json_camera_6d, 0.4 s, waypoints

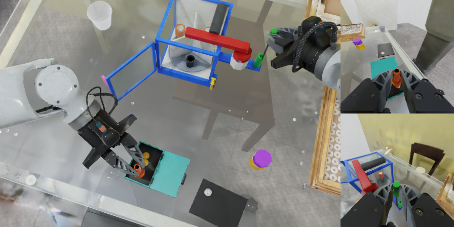R 237 -178 747, -44 -53 73, 86 -48 17, 14. L -76 123 746, 60 71 36, -67 70 -26, 14. Camera 834, 0 -34 -94
{"right": {"position": [0.237, -0.178, 0.747], "rotation": [-0.258, -0.700, -0.666, 0.859, -0.482, 0.175], "gripper": 0.014}, "left": {"position": [-0.076, 0.123, 0.746], "rotation": [0.432, 0.083, -0.898, -0.669, 0.698, -0.257], "gripper": 0.014}}

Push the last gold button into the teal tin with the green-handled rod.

{"right": {"position": [0.246, -0.191, 0.763], "rotation": [-0.227, -0.702, -0.675, 0.889, -0.432, 0.150], "gripper": 0.000}, "left": {"position": [-0.076, 0.123, 0.746], "rotation": [0.432, 0.083, -0.898, -0.669, 0.697, -0.257], "gripper": 0.000}}
